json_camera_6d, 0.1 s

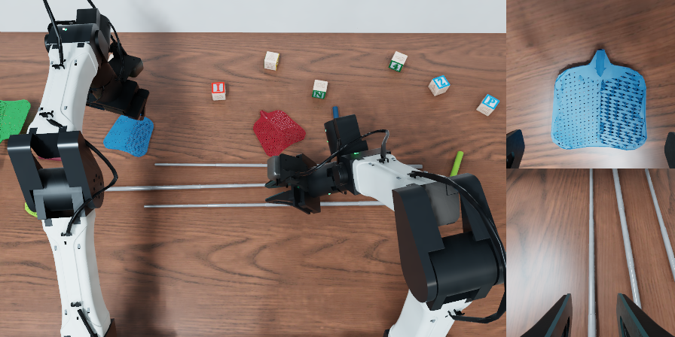R 37 48 876, -83 23 51, -1 -92 40, 30. L -283 -126 954, 4 33 94, 95 28 -14, 90. Camera 893, -2 -41 -91
{"right": {"position": [0.037, 0.048, 0.876], "rotation": [-0.560, -0.325, -0.762, -0.011, -0.917, 0.399], "gripper": 0.030}, "left": {"position": [-0.283, -0.126, 0.954], "rotation": [0.304, -0.902, 0.305, 0.952, 0.275, -0.135], "gripper": 0.090}}

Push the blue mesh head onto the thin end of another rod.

{"right": {"position": [0.037, 0.048, 0.876], "rotation": [-0.560, -0.325, -0.762, -0.011, -0.917, 0.399], "gripper": 0.030}, "left": {"position": [-0.277, -0.133, 0.958], "rotation": [0.285, -0.908, 0.306, 0.957, 0.255, -0.137], "gripper": 0.091}}
